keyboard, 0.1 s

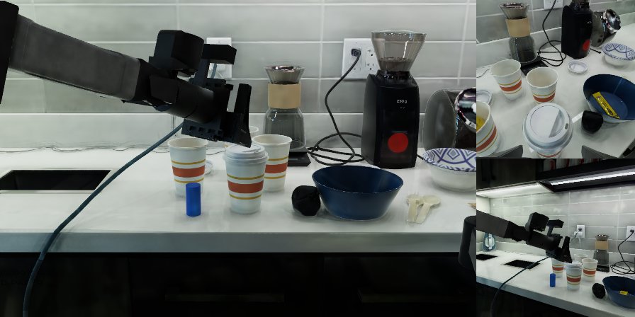R -15 215 845, 54 35 77, 82 0 -57, 73. Camera 374, 0 28 96, 100 0 0

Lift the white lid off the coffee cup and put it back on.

> r1
